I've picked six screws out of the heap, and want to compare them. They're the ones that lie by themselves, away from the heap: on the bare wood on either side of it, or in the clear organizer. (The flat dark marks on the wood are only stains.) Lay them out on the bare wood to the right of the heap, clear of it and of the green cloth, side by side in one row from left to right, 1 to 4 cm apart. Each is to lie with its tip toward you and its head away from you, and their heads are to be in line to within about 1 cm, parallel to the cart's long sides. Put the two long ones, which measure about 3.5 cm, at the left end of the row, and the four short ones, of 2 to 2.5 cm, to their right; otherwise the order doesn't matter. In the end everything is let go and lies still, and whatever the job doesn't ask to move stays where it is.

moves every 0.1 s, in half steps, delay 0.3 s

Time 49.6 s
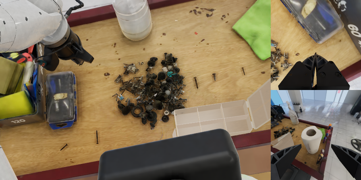C565 R589663331459558570586498551089e601631209 L430712366505600508416500555002e419591304

L502498502495418491500
L502500498495418491500
L502498500497454495500
L500498500500490500500
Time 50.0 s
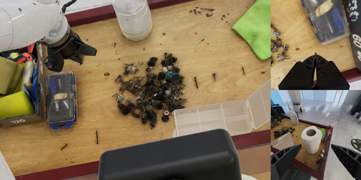C565 R589663331459558570586498551089e601631209 L430711367505599509403503524002e418591303

hold
hold
L499496504
L499496504
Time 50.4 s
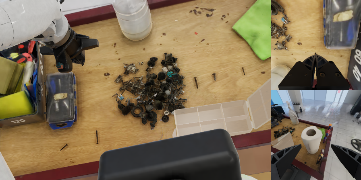C565 R589663331459558570586498551089e601631209 L431712366506599508400506496002e417591303

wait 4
L515498510e506502503
L556496532508500499500e526504514
L618492553514502498500e555506524
L676490557517502496500e582510534
L724492546517502494500e602518535
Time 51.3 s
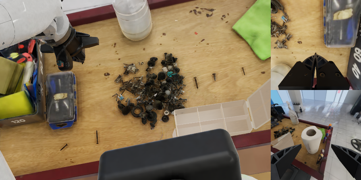C565 R589663331459558570586498551089e601631209 L433711369505599510400505496002e420591304

L753498514511500493500e615524531
L769504470501496490500e622530524
L763510429493494489500e622532511
L735514394487494490500e613532502
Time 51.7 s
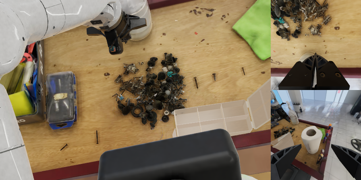C565 R589663331459558570586498551089e601631209 L468708379506597522400508495002e435593309

L697514379485496494500e596528494
L645510387484498496500e574522490
L588506424488498496500e546514492
L535502469e519508497
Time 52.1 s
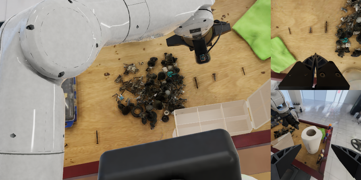C565 R589663331459558570586498551089e601631209 L516709365511598519402513488002e457599312

L509500493
hold
hold
hold
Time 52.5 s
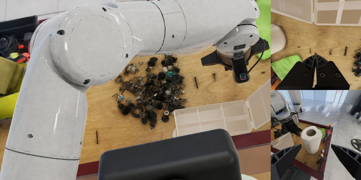C565 R589663331459558570586498551089e601631209 L531710353512598513402514486002e466601310

L502512500
L502524500
L500532498
L501534496
L500528498
L500520498
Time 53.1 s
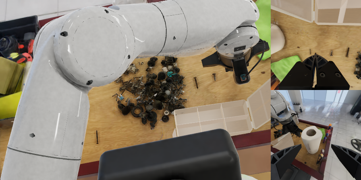C565 R589663331459558570586498551089e601631209 L532713353512598513402514486002e467603311

L500514500
L500508500
L500506500
L500504500500500500512
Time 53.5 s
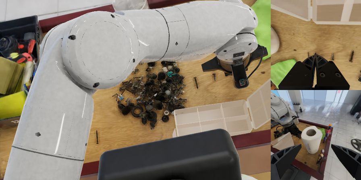C565 R589663331459558570586498551089e601631209 L532718352512598512402514486002e467606311

L500502500500500500512
L500500500500500500508
hold
hold
